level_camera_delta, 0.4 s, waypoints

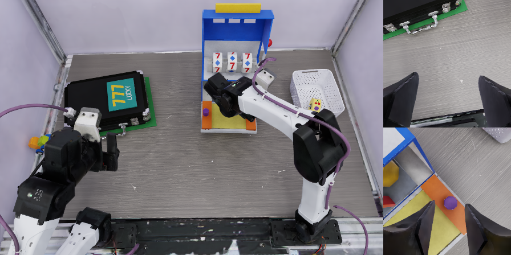R 179 824 544, 58 58 57, 69 1 -72, 38. L -255 719 346, 12 57 82, 99 0 -14, 77. Camera 970, -2 87 49, 100 2 0

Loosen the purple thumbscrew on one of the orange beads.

R504502503497502499499 L500500500500500500501
